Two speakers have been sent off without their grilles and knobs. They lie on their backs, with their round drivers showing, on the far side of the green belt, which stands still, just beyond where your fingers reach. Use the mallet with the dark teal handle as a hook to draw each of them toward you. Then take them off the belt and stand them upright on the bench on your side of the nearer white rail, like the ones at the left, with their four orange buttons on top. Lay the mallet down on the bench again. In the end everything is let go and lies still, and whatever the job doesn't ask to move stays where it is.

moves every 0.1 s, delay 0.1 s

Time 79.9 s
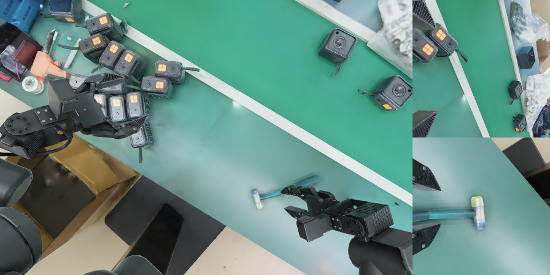C589 R561675206463593492478500598050e571598131 L459633282570559541552498414108e377594182

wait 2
R499502501
R497504501
R495505501
R494506500
R494506500500499500500e504495503
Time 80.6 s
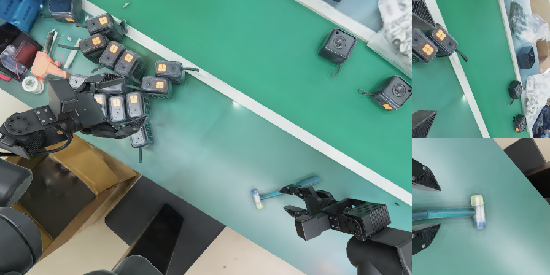C589 R560676206463593492478500598050e571598131 L459633282570559541552498414108e377594182

R495505501e505494504
R499504499
R498505500
R497506499
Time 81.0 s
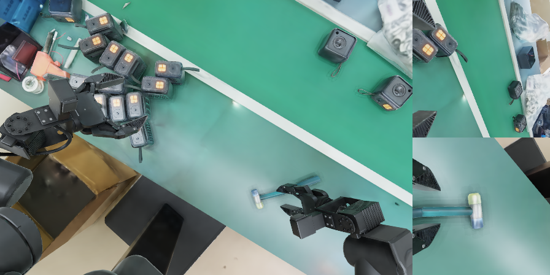C589 R559678207464593492477500597050e572597131 L459633282570559541552498414108e377594182

R495507500
R495507500
R496506500e502498503
R497506499e503497503
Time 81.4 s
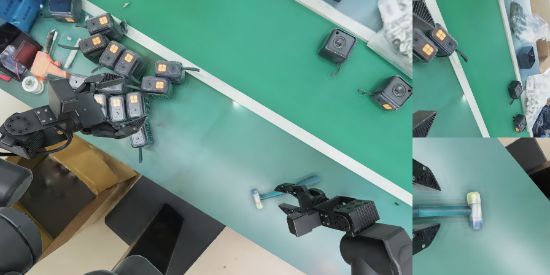C589 R557681207463593492477500597050e571597131 L459633282570559541552498414108e377594182

R499505498
R499506498
R498507499
R497507499
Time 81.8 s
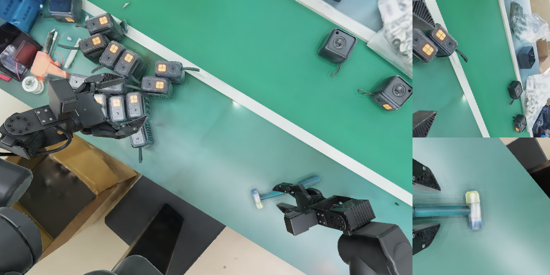C589 R557683207464593492478500597050e572597132 L459633282570559541552498414108e377594182

R496506499
R497504499
R498502499
hold
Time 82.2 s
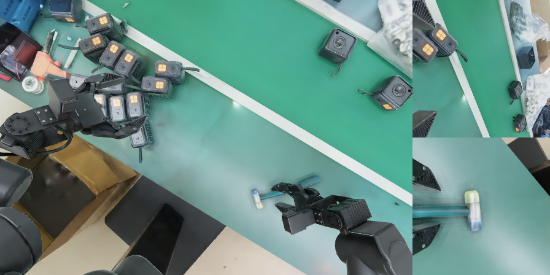C589 R556684206464593492478500597050e571597132 L459633282570559541552498414108e377594182

hold
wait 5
R499500500500499500460
R500500500500499500460
R500500500500500500460
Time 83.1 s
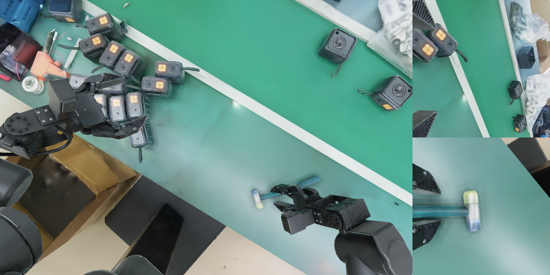C589 R556684206463593491477500597022e571598132 L459633282570559541552498414108e377594182

R501499501500500500478
R501499500500500500484
R501499500500500500484
R501500500500500500484
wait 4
R500489501500505500490
R501478502500510500490
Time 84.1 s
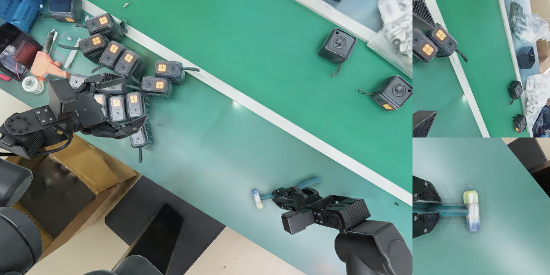C589 R556683207463593492480500598016e571597131 L459633282570559541552498414108e377594182

R501479503500514500490
R500486503500517500490
R499494502500518500490
R499498503500518500490
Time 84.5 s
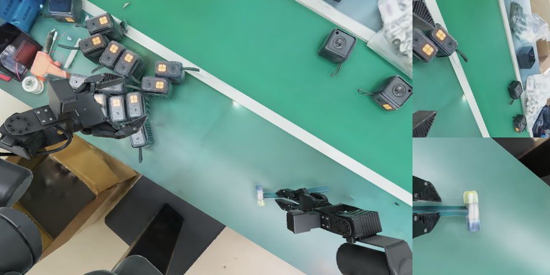C589 R557677208463593502508501600016e571595123 L459633282570559541552498414108e377594182

R499499503501518501490
R499499503501517501490
R500500502500518500490
R499499504501518500490
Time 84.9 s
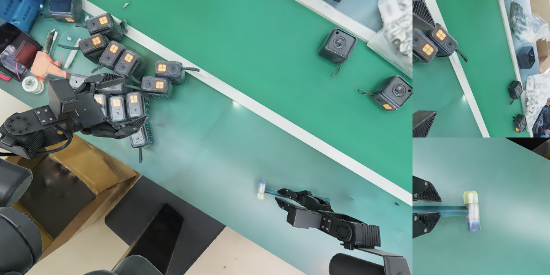C589 R558677210465593511531501595016e570595118 L459633282570559541552498414108e377594182

R498499503501517500490
R499499503500517500490
R499499503500518500490
R499499504501518500490
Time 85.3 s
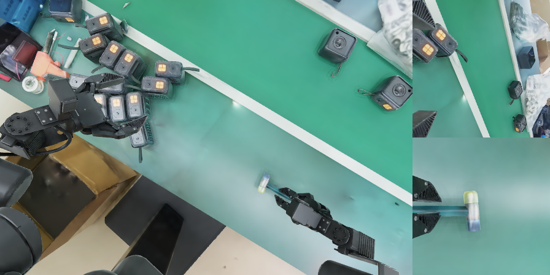C589 R559677211470593520556501583016e568596114 L459633282570559541552498414108e377594182

R498499505501517501490
R498499505501517501490
R499498505501518500490e485515498
R498498505501518500490e483517499
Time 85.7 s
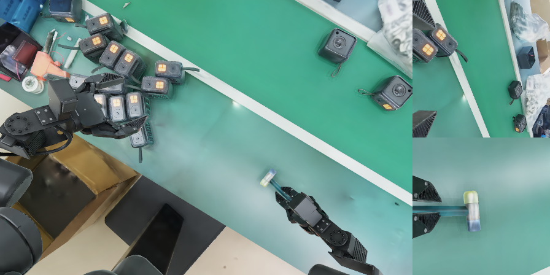C589 R560677212477593528578500563016e563601113 L459633282570559541552498414108e377594182

R497499506501518501490
R499499505501518500490
R499498505501518500490
R498498505501517500490
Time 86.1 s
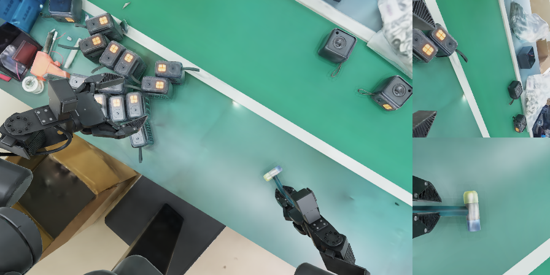C589 R560677213484593533590500543016e557607114 L459633282570559541552498414108e377594182

R499498506501518500490
R500499506501518501490
R499504506501518501490
R500508505501518500490
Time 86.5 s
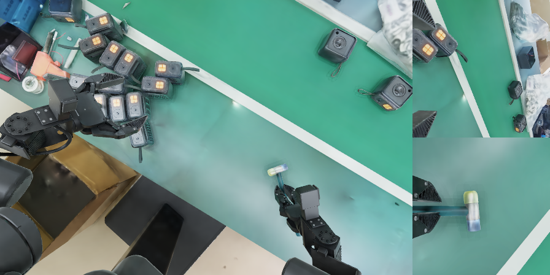C589 R561678215494593536599500517016e549614118 L459633282570559541552498414108e377594182

R498506503501510500490
R498507501500505500490
R502507500500504500490
R500507501500503500490
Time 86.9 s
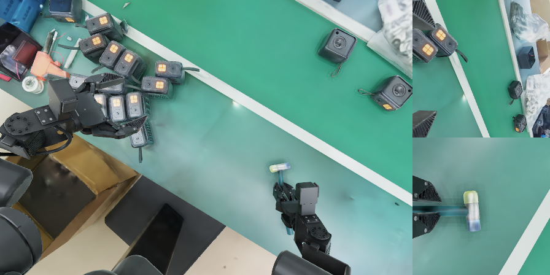C589 R560681216497593537600501506016e542619121 L459633282570559541552498414108e377594182

R501506501500503499490
R500506501500503500490e486506502
R500507500500503500490e485507502
R496507501501503501490
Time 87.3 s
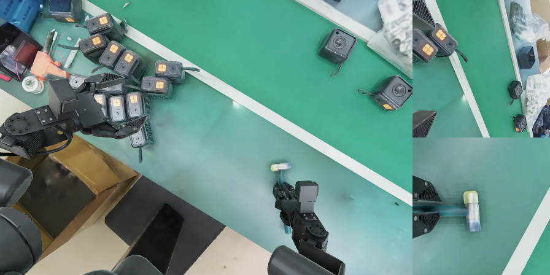C589 R561683216500593537600499502016e538620122 L459633282570559541552498414108e377594182

R498504500
hold
hold
hold
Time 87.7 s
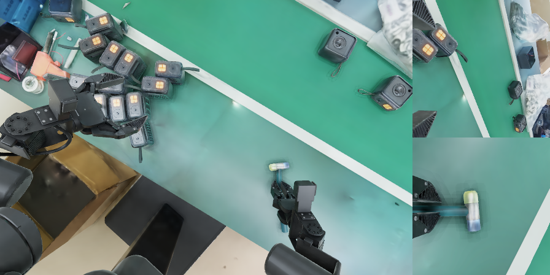C589 R560684216499593538600500501016e536621122 L459633282570559541552498414108e377594182

hold
R501500500500500500534
R501500500500500500534
R500500500500500500529
R499500500499500500512
hold
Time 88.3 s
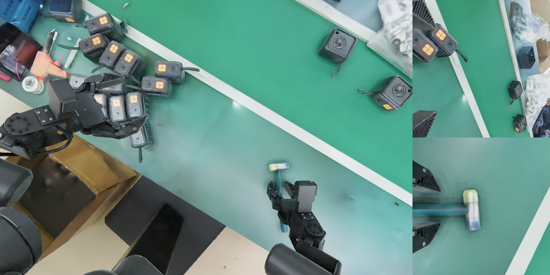C589 R561684216500593537600500500049e536621122 L459633282570559541552498414108e377594182

hold
hold
hold
R501488487507499501500
R503476475513498501500
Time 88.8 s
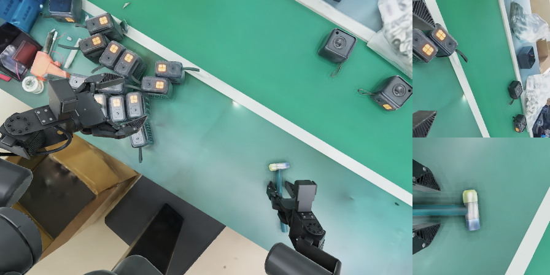C589 R561681216499591542600500502049e533620116 L459633282570559541552498414108e377594182

R504483461515498502500
R502493459516497502500
R502502467508500502500
R503504468508500502500
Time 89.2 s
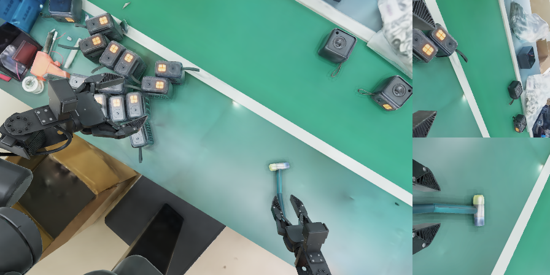C589 R562676203496581559600501505049e520614096 L459633282570559541552498414108e377594182

R502498469515497502500
R504506467508500502500
R503506470507500502500
R501498476511498502500
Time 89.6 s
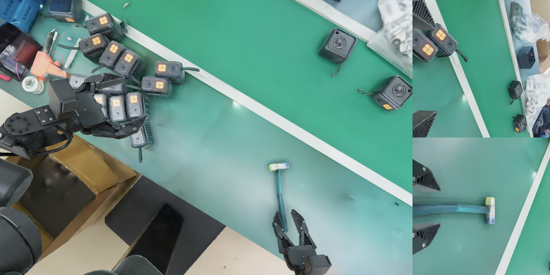C589 R563674193492566575599500510049e509607086 L459633282570559541552498414108e377594182

R504504471508499502500
R502503483505500501500
R502502487504500501500
R500500488506499501500
